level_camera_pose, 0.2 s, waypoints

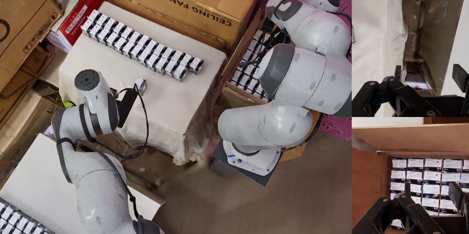R 334 1238 526, -37 93 -9, 42 25 87, 55. L -240 1218 269, -1 100 -6, -39 -6 -92, 73. Camera 1362, 0 98 21, 100 0 0
R583810381463593491542525587055 L440805317499600494461494408073

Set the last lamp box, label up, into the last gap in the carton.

R579804376464592486534526590060 L436803310498600495460495409072
